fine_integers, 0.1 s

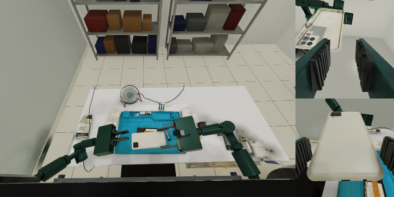R 229 -69 250, -7 96 -27, 100 8 1, 78. L 255 113 219, 9 -95 30, 99 6 -11, 28. Base. Camera 61 -1 847, 56 0 -83, -1 -100 -1
22886,-6913,25020,-13406,-14558,-10209,7783,25500,11337,21873,8728,10842,-13541,2773,0,0,0

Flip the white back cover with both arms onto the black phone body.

23430,-7116,24276,-13500,-14448,-10145,7177,25796,11545,21698,8256,11380,-13950,2761,-1,3,-1
